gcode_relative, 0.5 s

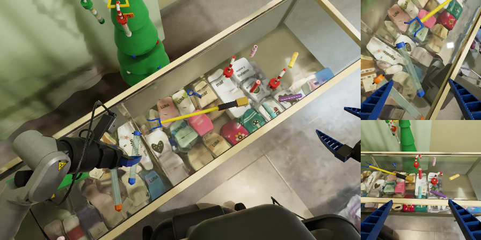R 244 -410 246, 76 31 -57, 38 -93 -1, 102. L 328 170 118, 3 -47 -88, -56 -73 38, 102. Camera 186 31 910, 25 -6 -97, -25 -97 0

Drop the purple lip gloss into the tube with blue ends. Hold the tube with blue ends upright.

T2 G91 G1 X6.2 Y-27.5 Z-29.7 A11.4 B1.2 C7.6 S102.2
